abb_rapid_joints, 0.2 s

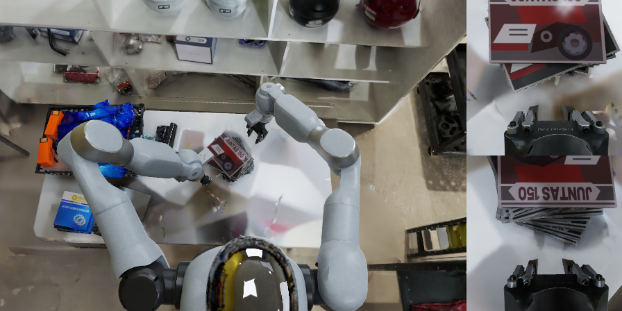R joints 14 81 -85 45 18 11 -67, 569 -59 36, -13 14 -98, 75 66 0, 42. L joints 140 61 -57 -108 -117 21 -14, 392 134 35, 13 -15 -98, -74 -67 1, 42. Camera 30 34 1333, 34 -1 -94, 2 -100 1
T_ROB_R: MoveAbsJ [14.3,81.1,-84.7,45.3,18.3,11.3,-66.7], vmax, fine, tool0;
T_ROB_R: g_MoveTo 42.3;
T_ROB_L: MoveAbsJ [140.4,61.0,-57.0,-108.4,-116.7,21.0,-14.1], vmax, fine, tool0;
T_ROB_L: g_MoveTo 42.0;

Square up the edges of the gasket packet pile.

T_ROB_R: MoveAbsJ [13.3,81.8,-85.1,44.2,17.8,11.8,-66.1], vmax, fine, tool0;
T_ROB_R: g_MoveTo 41.3;
T_ROB_L: MoveAbsJ [141.7,61.6,-57.0,-107.2,-116.6,20.7,-14.1], vmax, fine, tool0;
T_ROB_L: g_MoveTo 41.2;
